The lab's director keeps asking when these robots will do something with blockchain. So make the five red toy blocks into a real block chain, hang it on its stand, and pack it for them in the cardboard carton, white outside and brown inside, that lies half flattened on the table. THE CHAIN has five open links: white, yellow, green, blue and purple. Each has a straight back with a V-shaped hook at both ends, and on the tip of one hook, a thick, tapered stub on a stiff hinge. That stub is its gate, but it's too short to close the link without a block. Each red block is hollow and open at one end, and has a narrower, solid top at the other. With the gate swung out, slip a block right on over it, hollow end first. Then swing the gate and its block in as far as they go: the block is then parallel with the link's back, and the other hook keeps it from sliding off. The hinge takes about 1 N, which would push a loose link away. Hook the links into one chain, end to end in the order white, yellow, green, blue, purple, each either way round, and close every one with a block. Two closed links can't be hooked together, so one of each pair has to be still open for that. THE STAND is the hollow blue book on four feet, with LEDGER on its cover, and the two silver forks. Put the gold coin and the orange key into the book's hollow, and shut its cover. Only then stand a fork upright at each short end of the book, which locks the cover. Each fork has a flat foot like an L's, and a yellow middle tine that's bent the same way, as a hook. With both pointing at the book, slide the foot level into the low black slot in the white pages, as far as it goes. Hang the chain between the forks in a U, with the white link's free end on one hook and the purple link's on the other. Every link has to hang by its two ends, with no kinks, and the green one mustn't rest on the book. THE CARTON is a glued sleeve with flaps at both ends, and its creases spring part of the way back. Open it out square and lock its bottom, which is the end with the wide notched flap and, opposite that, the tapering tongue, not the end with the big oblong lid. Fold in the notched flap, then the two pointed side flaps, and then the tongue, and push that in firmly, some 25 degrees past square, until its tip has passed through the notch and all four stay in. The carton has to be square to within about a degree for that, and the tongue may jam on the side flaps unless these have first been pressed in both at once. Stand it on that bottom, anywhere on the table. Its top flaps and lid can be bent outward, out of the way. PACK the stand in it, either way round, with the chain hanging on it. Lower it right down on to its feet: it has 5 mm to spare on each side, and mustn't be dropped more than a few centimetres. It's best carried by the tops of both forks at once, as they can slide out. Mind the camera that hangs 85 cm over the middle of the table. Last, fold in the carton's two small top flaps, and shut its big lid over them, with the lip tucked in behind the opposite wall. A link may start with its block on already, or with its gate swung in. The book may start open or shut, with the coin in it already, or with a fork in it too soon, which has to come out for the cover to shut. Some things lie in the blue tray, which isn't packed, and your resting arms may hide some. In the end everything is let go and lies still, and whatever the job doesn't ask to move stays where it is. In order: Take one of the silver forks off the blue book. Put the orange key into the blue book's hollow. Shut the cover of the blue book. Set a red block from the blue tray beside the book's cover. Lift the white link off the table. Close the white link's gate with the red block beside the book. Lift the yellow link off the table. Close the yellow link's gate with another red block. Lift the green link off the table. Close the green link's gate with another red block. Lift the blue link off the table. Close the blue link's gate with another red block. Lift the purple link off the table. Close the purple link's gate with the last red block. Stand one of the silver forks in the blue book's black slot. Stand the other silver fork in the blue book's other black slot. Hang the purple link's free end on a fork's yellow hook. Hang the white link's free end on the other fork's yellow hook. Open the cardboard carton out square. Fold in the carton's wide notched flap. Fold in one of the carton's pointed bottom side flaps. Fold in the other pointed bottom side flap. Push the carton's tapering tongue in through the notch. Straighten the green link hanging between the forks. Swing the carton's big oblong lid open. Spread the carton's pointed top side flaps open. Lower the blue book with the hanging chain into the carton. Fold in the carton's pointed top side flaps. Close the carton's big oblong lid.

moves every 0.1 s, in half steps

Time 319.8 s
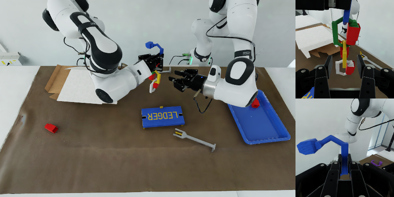C554 R520635411563512577578490438014e410608455 L533655398428531561564497577047e606600466

R502498498 L578522496518486462500
L566514500516488466500
R500500496500506506490 L574512502516484466500
R496502496500512512490 L580516506516482462500
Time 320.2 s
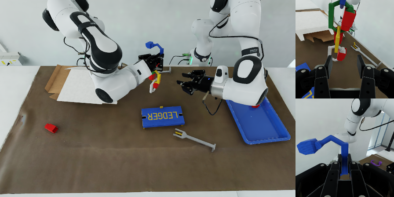C554 R520634410564512576577490437014e410608456 L544658396431540560558483579047e607600467

R496502496500512514490 L566514508514482468500
R490504500500520520490 L572516510514480466500
R486508502500524526490 L578522514514478462500
R484512506500524526490 L564520512512478468500
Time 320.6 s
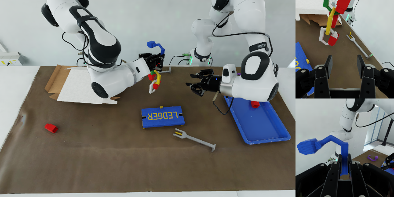C554 R521633409568518571573494432014e410604459 L555661396435549558549469581047e609598470

R478514508500526530490 L568522510512476466500
R478516506500530532490 L574526510512472464500
R480516506502528528490 L560524508510474468500
R478518506502530530490 L566524508510472468500
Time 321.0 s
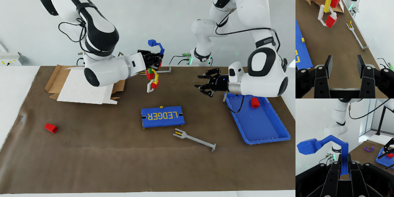C554 R519633408573527562565501424014e410597468 L566665397439557555536459584047e610596473

R476520506502534532490 L574528510510470464500
R478520506502530526490 L560524510508474470500
R476520506500532528490 L566524510508470468500
R474520504500536528490 L572528510508468466500
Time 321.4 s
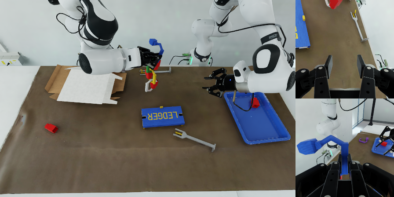C554 R518634408577536552553508416014e411591478 L576668397444565551520451585047e612594476

R478520504502530524490 L560524510506472470500
R476518506502534526490 L566524510506470470500
R474520504502536528490 L572528512504466468500
R476518502502532524490 L560524510504470472500
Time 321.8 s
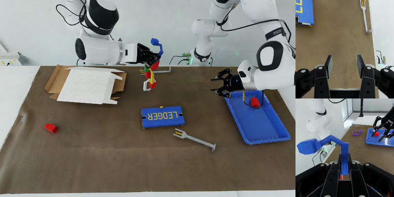C554 R516634407580545540539513409014e413587488 L587672396449573546503448585047e613593479

R474518504500534524490 L566524512504466472500
R474518502500538522490 L572528512504464468500
R474518502502534520490 L560524512504468474500
R472520504502536520490 L566526514502466472500
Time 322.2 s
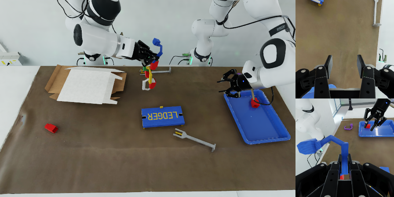C554 R515635407581552528523515404014e416585498 L598675396454579541484448584047e614591482

R470518502502540522490 L572528514502464470500
R474518502500534518490 L560524512502468474500
R472518502500538518490 L564524514500464474500
R470518500500540520490 L572528512500462472500
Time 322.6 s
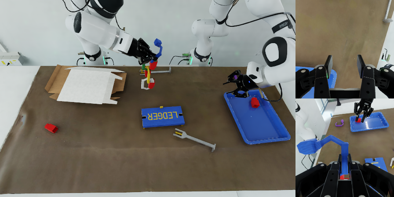C554 R513635406580558515506517402014e419584508 L608679396461585536466451580047e615590485

R472518500500534516490 L560524512498466476500
R472516502500538516490 L564526514498464476500
R472516500500542516490 L572528514498460474500
R474516500500536514490 L558524514498464478500
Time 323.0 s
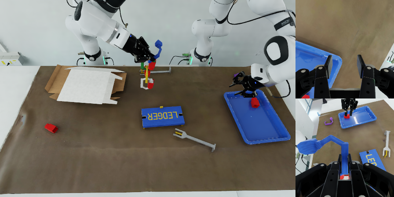C554 R511636405577563502488517402014e421584517 L619683396467590530449457574047e616589489

R476518502498536514490 L564524514496462478500
R478518502498538516490 L572526514494460476500
R480518502498534514490 L560522514496464478500
R480518502498532512490 L564524516494462478500
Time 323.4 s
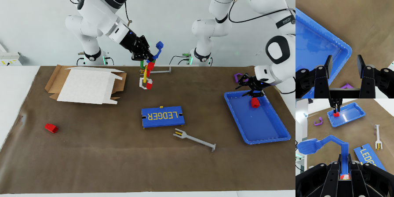C554 R509636405574567489472515405014e424586526 L630686396474594523434465566047e617588491

R478516502498530512490 L570526514494458476500
R478516500498524510490 L558524514494464480500
R482514500498518508490 L564526516492462480500
R484514498498512506490 L570526514490458480500
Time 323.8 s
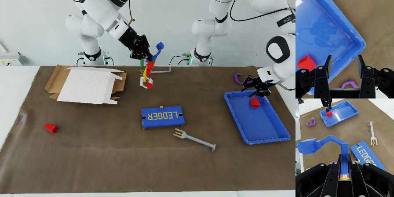C554 R508636405570569482464514408014e426587531 L641690396481597517421475556047e618587494

R486514498500508506490 L558522514492462482500
R488514496500506504490 L564524516490460482500
R490512496500506504490 L568524516490458482500
R490512496500506504490 L558522514490464484500
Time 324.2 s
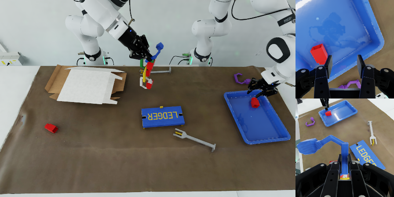C554 R508637405570569482463514408014e426587531 L652693396489599511411485543047e619587495

R490512496500506504490 L554520516490464486500
R490512496500506504490 L548518514490466486500
R490512498500506504490 L542516514490468488500
R492510498500504504490 L536514514490472490500
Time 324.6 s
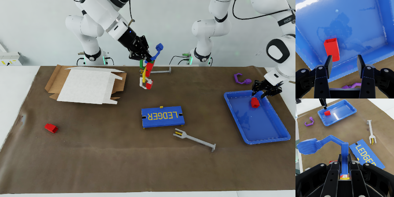C554 R507638405569569481462514409014e427587531 L660696396494600506406493532047e620587496

R494506500 L522508514492478494500
R496502502 L520506516494480494500
L516504514494482494500
L518504514494482494500
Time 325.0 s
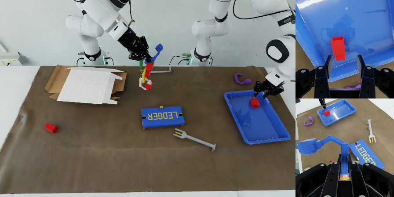C554 R507638405569570481461514409014e427588531 L663697397497600503404496527047e620587497

L518506514494482494500
L518506514494482496500
L518506514494482496500
L514506514496484496500
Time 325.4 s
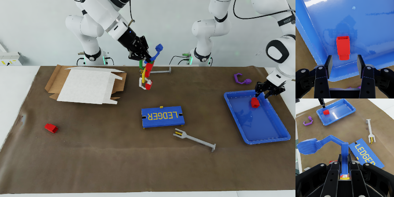C554 R507638405569570481461513409014e427588532 L666698397499600502403499523047e620587497

L508504514496486496500
L502502512496488498500
L500502512496490498500
L500500512496490500500
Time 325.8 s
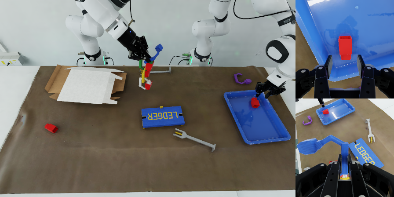C554 R507638405568570480460513409014e428588533 L667699397500600501402500522047e620587497

L500500512498490500500
L500500514498490500500
L500500512498490500500
L500500512498490500500
L500500512498490500500
L500500512498490500500
L500500512498490500500
L498500512498492500500
L498500510
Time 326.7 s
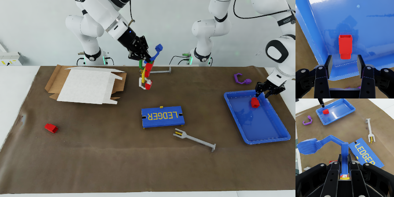C554 R507638405568570480460513409014e428588533 L667699398500600501402499518047e620587497

L498498506
hold
hold
hold
hold
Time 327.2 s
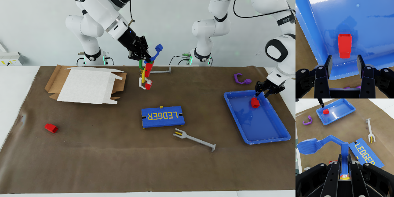C554 R507638405568570480460513409014e428588533 L667699398500600501402500517047e620586498

hold
hold
hold
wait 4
L500516500
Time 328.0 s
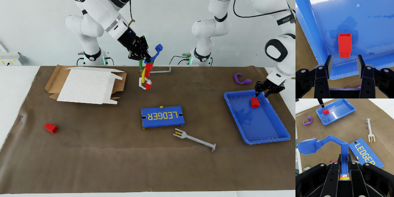C554 R507638405568570480460513409014e428588533 L667699398500600500402500517047e620586499

L500532500
L502550500
L502562498
L504554494
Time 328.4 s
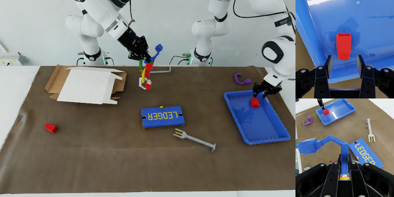C554 R507638405568570480460513409014e428588533 L666703400500600499402501517047e620586498

L506556490
L508554486
L508552484
L506542484
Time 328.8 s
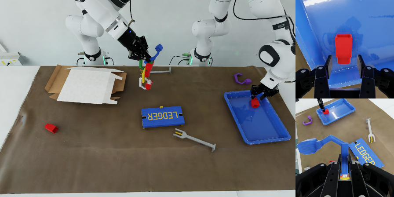C554 R507638405568570480460513409014e428588533 L666708400501600500402501517047e620587496

L506540484
L504536486
L502536486500502504500
L502534486
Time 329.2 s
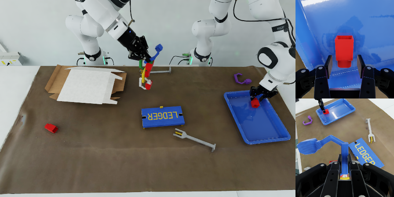C554 R507638405568570480460513409014e428588533 L666711400502600500402502517047e621587494

L502536486
L502536486
L504534484
L504530484
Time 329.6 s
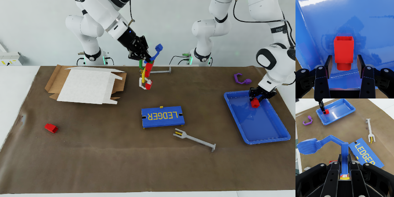C554 R507638405568570480460513409014e428588533 L666713400502600500401502517047e621588493

L504524484
L502522484
L502520484
L502518484
L502518484
L502518484
L502518484
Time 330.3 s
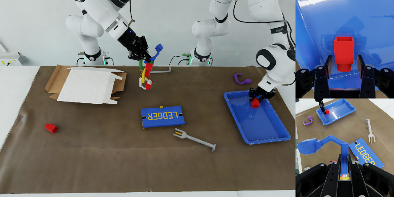C554 R507638405568570480460513409014e428588532 L666714400502600500401502517047e621588492

L502518484
L504518486
L508512486
L508506488
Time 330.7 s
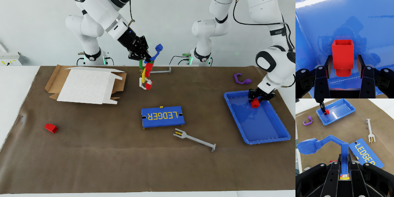C554 R507638405568570481460513409014e428588532 L666716399500600500402500518047e621589490

L506500490
L504498492
L504496494
L504498496
